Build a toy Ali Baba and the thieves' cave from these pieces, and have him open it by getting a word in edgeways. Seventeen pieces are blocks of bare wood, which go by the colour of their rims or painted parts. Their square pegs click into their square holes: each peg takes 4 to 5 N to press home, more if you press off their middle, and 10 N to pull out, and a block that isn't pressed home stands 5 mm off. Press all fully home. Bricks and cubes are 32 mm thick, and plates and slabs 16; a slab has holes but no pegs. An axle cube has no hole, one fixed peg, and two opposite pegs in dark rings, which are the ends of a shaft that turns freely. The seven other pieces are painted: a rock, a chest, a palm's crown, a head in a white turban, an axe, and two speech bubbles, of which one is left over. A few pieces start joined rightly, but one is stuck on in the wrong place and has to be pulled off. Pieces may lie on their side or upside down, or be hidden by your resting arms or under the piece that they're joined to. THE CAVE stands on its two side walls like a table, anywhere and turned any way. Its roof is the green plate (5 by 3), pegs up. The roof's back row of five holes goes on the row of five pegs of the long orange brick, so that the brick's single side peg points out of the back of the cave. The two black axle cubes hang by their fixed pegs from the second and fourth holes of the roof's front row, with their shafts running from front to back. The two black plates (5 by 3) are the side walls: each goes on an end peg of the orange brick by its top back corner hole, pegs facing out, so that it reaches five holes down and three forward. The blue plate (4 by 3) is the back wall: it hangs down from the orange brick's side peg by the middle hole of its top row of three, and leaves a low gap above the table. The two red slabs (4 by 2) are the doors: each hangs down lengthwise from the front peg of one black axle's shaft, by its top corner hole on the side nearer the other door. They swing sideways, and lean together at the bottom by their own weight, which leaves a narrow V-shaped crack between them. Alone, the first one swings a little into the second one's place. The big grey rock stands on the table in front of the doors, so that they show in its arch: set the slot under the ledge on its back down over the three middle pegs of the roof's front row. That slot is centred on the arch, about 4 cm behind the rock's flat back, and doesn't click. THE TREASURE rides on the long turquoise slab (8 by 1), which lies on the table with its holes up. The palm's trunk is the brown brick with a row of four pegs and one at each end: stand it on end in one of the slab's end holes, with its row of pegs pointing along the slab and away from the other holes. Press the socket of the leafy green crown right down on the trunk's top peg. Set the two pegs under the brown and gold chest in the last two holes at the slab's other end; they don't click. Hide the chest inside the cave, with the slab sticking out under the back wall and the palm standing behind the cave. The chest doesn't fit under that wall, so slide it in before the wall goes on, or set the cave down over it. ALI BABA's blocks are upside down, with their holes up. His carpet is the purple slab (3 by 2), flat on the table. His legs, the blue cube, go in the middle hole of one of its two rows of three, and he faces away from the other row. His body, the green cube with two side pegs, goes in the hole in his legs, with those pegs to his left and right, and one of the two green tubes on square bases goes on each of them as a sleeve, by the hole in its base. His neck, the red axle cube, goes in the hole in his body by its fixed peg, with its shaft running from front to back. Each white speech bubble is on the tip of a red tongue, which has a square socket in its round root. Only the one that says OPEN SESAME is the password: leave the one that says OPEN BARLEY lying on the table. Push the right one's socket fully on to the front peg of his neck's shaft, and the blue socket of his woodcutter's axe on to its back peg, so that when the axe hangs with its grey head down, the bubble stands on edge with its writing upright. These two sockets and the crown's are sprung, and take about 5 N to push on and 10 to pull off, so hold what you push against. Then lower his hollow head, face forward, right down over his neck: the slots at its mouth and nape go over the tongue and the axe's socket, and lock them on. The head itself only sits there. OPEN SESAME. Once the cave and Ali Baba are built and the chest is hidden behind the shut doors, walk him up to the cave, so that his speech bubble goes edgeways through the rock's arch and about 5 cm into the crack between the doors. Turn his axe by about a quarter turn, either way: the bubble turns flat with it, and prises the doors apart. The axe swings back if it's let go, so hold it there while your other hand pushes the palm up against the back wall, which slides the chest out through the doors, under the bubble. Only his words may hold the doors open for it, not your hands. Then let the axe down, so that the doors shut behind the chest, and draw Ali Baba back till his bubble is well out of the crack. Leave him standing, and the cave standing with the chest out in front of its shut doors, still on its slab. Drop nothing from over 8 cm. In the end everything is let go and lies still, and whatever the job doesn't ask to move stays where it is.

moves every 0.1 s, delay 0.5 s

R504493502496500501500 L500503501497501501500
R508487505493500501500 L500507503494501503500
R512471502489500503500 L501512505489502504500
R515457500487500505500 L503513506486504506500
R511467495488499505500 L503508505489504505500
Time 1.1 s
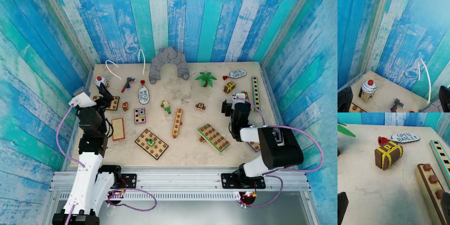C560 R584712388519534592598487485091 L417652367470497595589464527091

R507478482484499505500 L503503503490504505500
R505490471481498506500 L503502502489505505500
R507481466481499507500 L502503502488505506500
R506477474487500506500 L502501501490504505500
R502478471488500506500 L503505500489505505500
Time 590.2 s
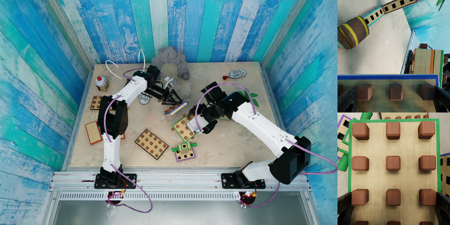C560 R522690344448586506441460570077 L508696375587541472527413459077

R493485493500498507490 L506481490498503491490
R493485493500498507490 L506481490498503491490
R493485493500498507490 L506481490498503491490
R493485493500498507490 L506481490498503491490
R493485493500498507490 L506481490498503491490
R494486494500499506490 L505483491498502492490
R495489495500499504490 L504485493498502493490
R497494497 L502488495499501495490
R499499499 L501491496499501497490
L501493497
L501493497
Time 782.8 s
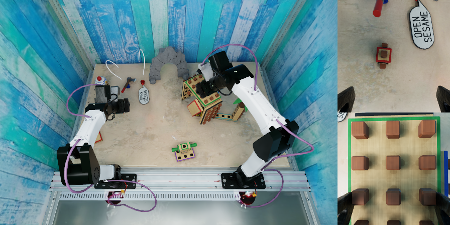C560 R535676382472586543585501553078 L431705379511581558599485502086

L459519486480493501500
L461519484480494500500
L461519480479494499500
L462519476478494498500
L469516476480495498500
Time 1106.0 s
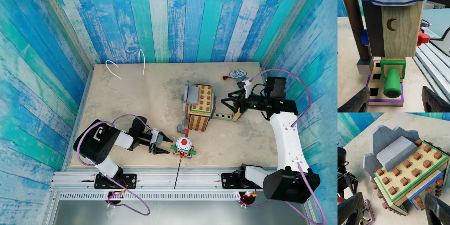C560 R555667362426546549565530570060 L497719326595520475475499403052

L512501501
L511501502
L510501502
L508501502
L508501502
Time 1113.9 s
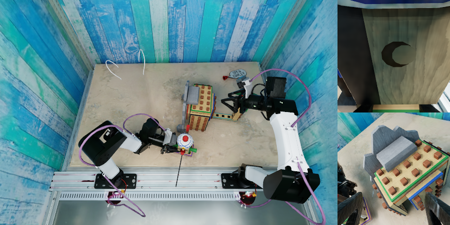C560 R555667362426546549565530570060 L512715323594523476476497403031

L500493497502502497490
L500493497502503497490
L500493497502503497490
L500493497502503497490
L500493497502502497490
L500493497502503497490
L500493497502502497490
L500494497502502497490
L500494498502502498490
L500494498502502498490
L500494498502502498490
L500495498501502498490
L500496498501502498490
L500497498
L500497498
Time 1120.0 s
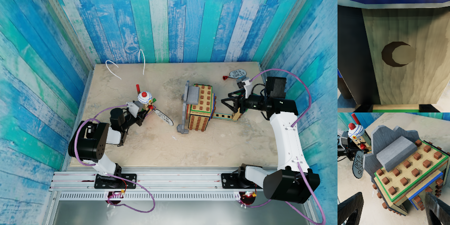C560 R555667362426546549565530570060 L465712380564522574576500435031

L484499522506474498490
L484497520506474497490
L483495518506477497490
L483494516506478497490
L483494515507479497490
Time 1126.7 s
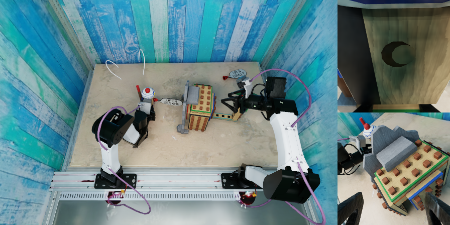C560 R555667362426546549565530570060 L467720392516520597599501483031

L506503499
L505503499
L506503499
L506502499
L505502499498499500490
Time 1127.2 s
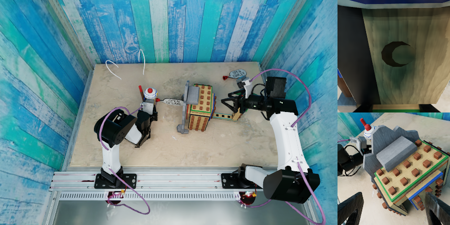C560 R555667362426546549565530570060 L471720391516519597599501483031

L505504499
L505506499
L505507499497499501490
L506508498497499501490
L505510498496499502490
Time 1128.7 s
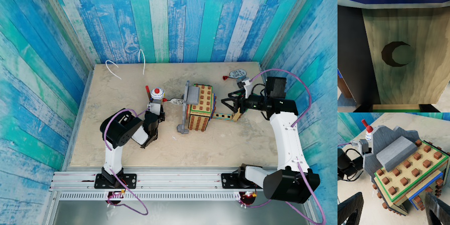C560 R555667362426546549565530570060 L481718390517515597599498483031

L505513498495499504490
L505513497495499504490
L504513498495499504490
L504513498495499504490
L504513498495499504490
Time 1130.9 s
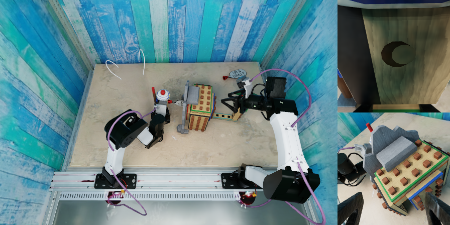C560 R555667362426546549565530570060 L487720389516519597599500484031

L499505500
L499504501
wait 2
L499502500
L499502500
L499502500
L499502499
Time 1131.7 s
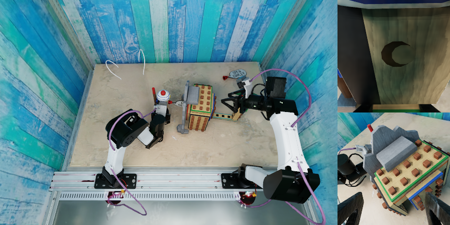C560 R555667362426546549565530570060 L487722389515520597599500484031

L499502499
L499502499
L499502499
L499502500
L499502499
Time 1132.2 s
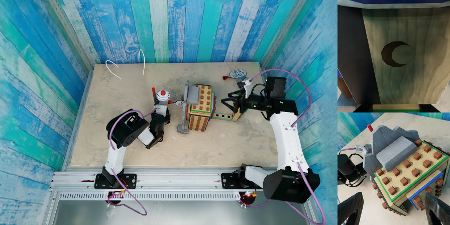C560 R555667362426546549565530570060 L487722389515519597599500484031

L499502499
L499502499
L499502499
L499502499
L499502499
L499502499
L499502499
L499502499
L500502499
L500502499
L500502499
L500502499
L500502498
L501502498
L500504498499501501517
L499505498498501501517
L499505498498501501516
L500508498497501502500
L500509497497501503500
L499509497497501503500
L499509498497501503500
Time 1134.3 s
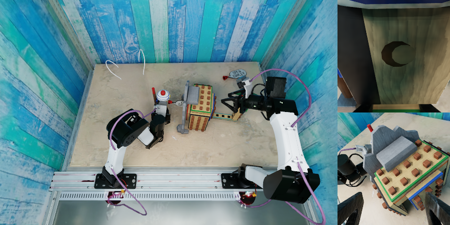C560 R555667362426546549565530570060 L487721389515518597599499484038

L499510498496501503500
L499510497496501503500
L500511497496501503500
L500511497496501503500
L499511497496501503500
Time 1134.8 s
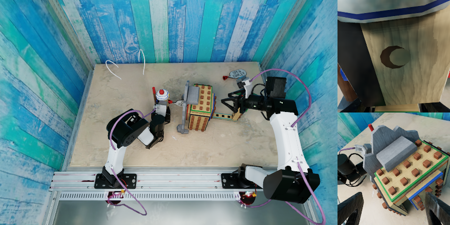C560 R555667362426546549565530570060 L487720389516516597599498484047

L499511497496501503500
L499510497496501503500
L499511497496501503500
L499511497496501503500
L499510497496501503500
L499511497496501503500
L500511497496501503500
L500511497496501503500
L499511497496501503500
L499510497496501503500
L499511497496501503500
L499511497496501503500
L499511497496501503500
L499511497496501503500
L500511497496501503500
R502499493497502502500 L498509487496501503500
R505498486495505503500 L496507478496501503500
R508498478491509505500 L493504469496500503500
R510500472488512506500 L495494464
R512508471484515508500 L495485464
R513514473480517508500 L492486465501496498500
R515520477478518509500 L485488463500492499500
R515521480478519508500 L479489461498489500500
R513520485482516506500 L479490471498489500500
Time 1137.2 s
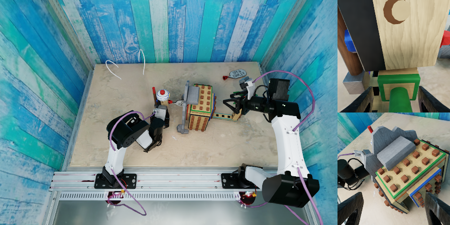C560 R557665359428546552568532566060 L486724383517522596598502482047

R511519488483514505500 L467490483496486502500
R512518490484514504500 L456492491493484504500
R513520490484515504500 L448490491492483504500
R514521490484516504500 L447491497490484503500
R513520490484516504500 L444499502486484503500
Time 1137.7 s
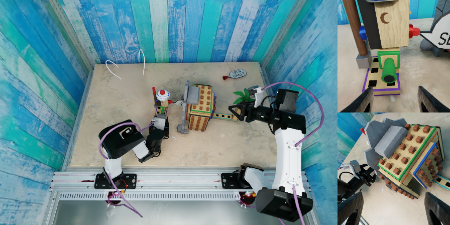C560 R563668350435550558576550543060 L486717367517519597598499483047

R514520491484516504500 L444504505483486503500
R511517492487512503500 L461509501485491504500
R513520492486515504500 L468504502483495498460
R515522491484517505500 L470500503481497493460
R513520491486515504500 L475497503483498492472
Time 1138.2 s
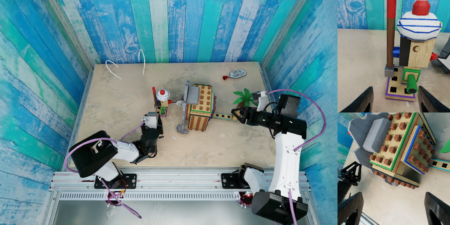C560 R567672348441554560578557525060 L474707366505519598600492496047

R514521491485516504500 L480498499482499489494
R516523490483518505500 L485506494479502487500
R519526489481521506500 L487504493478502483500
R520528489480523506500 L488499491479501479500
R520528488479523507500 L497499489479503478500
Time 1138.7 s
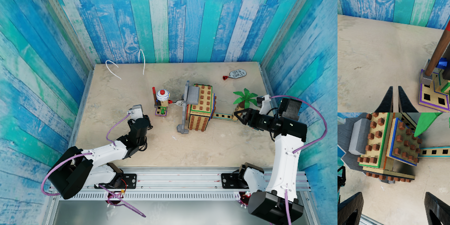C560 R572678346449561561577564501060 L455701371491532594598485515000

R520528488479524507500 L501501487478504477500
R521528488479524507500 L506501486478504476500
R520529488479524507500 L508499485479504475500
R520528487479524507500 L512499485479503475500
R519528487479524508500 L513501486479503475500
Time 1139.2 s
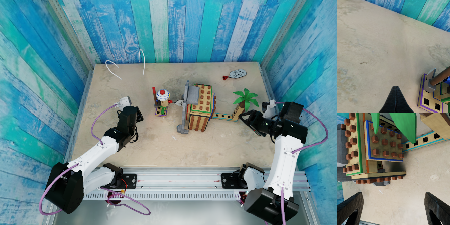C560 R577684344457567560571566477060 L449699373497547588593470519000

R519528487478524508500 L516501487478503475500
R519528487478524509500 L516500487478503474500
R519527487478523509500 L518497488478503474500
R518526486478523509500 L519495489479503474500
R517526487478523509500 L520494490479503474500
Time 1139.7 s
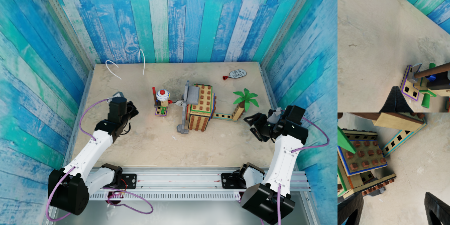C560 R585691342469576557553564444060 L450696373516562577580446526000

R516525487477523510500 L520494490478502474500
R516522489478522510500 L520493491478502474500
R516521491478522510500 L520492492478502474500
R515518495478521511500 L520491493478503474500
R516514500479520511500 L520490494477503474500
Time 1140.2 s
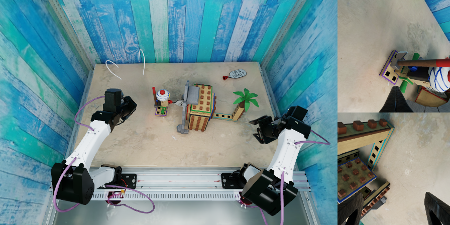C560 R591698340473584548531555422060 L454694374534567565565432535000

R515512508479518513500 L520490495477503474500
R513512512479516515500 L519489495477503474500
R509513520480513517500 L518490495477503476500
R503513525482510519500 L516490495478503477500
R496512530485506521500 L515490494479503479500
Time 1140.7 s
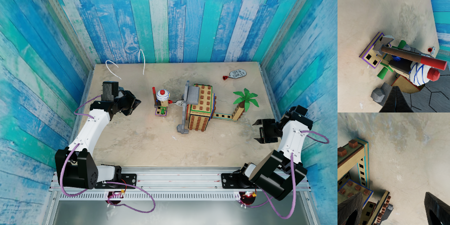C560 R597707340470589534504536407060 L459692377554566552544425549000

R488510533488503523500 L513491493480503481500
R485504521491502518500 L509492491484502485500
R482502518493501517500 L507492490486502488500
R481500515493500516500 L506493490487502490500
R482502516493499516500 L505494491488502491500
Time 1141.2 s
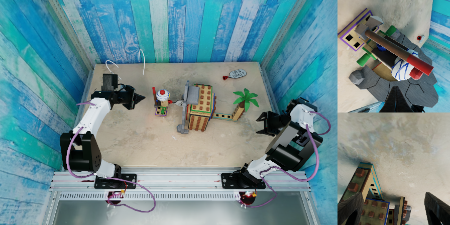C560 R604713351459589521483516403060 L465690381571559539526427563000

R481504513493499515500 L505495492488501491500
R481502508493499514500 L504495491488501491500
R482500506494499512500 L504494492488501491500
R484499503494500511500 L503494493489502492500
R485500501493500510500 L503493492491502494500
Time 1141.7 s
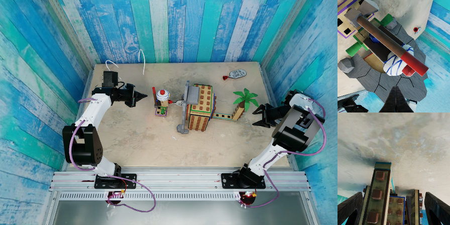C560 R603717363445581518482509402060 L467689383578553533518430569000

R486500501493499510500 L502493491492501495500
R485501501493499510500 L502494489492501495500
R485501501493499510500 L502495489492501495500
R485500499493499509500 L502495489492501496500
R487499497493499508500 L502495489492501496500
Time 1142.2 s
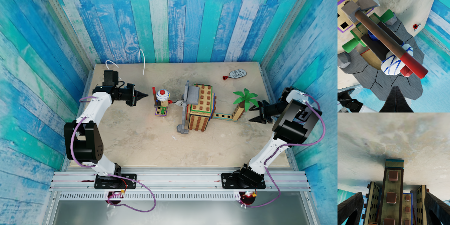C560 R601719369438576518482508402060 L468689384581550530514433573000

R487498494493499507500 L501495489492501496500
R488498492493499507500 L501495489492501496500
R488498492493499507500 L502495489492502496500
R488498492493499506500 L502495489492502496500
R489499493493499506500 L501495489492501496500
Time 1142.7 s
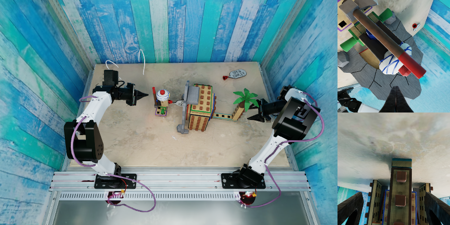C560 R600720372435574517483508402060 L468689384582549530514433573000

R489499493493499506500 L501496489492501496500
R489499493493499506500 L501496489492501496500
R489499492493499506500 L501496489492501496500
R489499492493499506500 L501496489492501496500
R490499493494499505500 L501496489492501496500
R491498493494500505500 L501496489492501496500
R491498494495500505500 L501496489492501496500
R491498494495500505500 L501497490493501497500
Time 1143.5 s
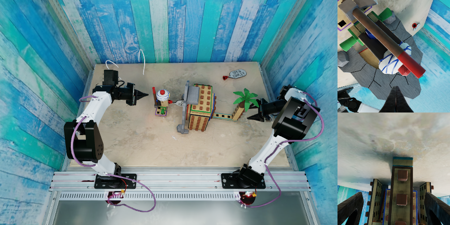C560 R599720372434573517483507402060 L468689384582549529514433573000

R492498494495499504500 L501498491494501498500
R492499493494499504500 L501499493496501499500
R492499493494499504500 L501500494496501499500
R492499493494499504500 L500500495497500500500
R492499493495500504500 L500500496
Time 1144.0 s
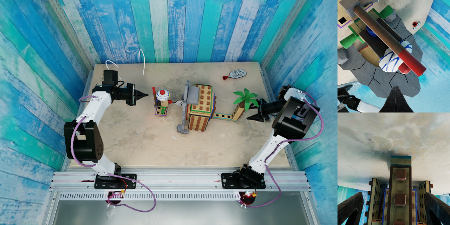C560 R599720372433572516483506402060 L468688383583548528512435575000

R492499493495500504500 L500500496
R492499493495499504500 L500500496
R493499493495500504500 L500500496
R493499493495500504500 L500500496
R492499493495500504500 L500500497
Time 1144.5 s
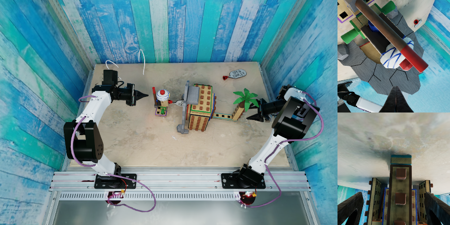C560 R599720372433572516483506402060 L469688382584548527512436576000

R492499493495500504500 L500499498
R493499493495500504500
R493499493495500504500
R492499493495499504500
R492499493495499504500
R490500494495500504500 L504502501
R487500494495500504500 L508504502
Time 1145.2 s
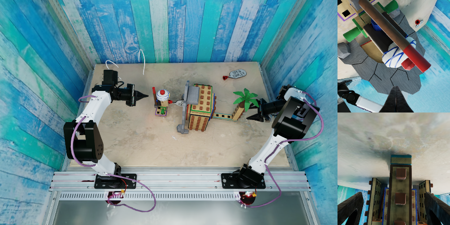C560 R599720372433572516483506402060 L469688381584548526512438578000

R485500495495500504500 L513507504
R484500495495500504500 L517509507
R484501495495500504500 L521513509
R484501495495501503500 L521519511
R484501495496501503500 L516520516501498502500
R484500495496501503500 L512519519500497502500
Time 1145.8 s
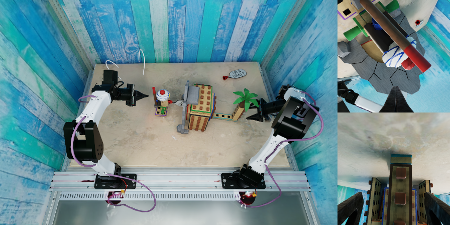C560 R598720372432572515483506402060 L469688381584548525511439579000

R485498496497501502500 L507515524500497502500
R486496497498502502500 L506509527502497503500
R486495497498502502500 L506503531504498503500
R486494497 L506501531505499503500
R486493498 L506505530504499502500
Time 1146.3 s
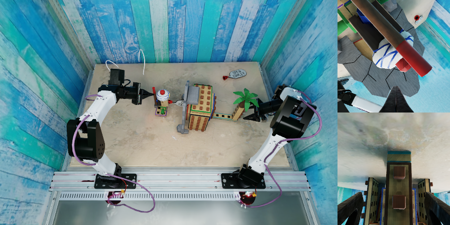C560 R594721372431571513485503401060 L476689384585547524511439578000

R486494497 L506510528502499502500
R486494497 L506514527501499503500
R486494497 L506514527502499503500
R486494497 L506516526502499503500
R487494497 L506518525502499503500
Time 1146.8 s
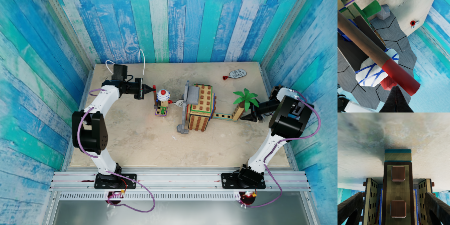C560 R590722373431571512484502401060 L478689393585547526510438578000

R490493497 L506521525502499503500
R492493496 L505522525502499503500
R494493496 L505524524502499503500
R494493495 L506525524503499503500
R494493495 L505526522503499503500
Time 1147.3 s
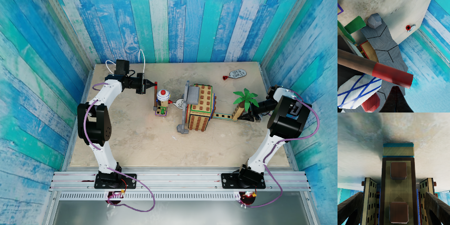C560 R587722374431571512484502401060 L479692402585547525510439579000

R494493495 L505527521504499502500
R494493495 L505521517504499502500
R494493495 L504520515504499502500
R494493495 L504519514504499503500
R494494495 L504519514504499503500
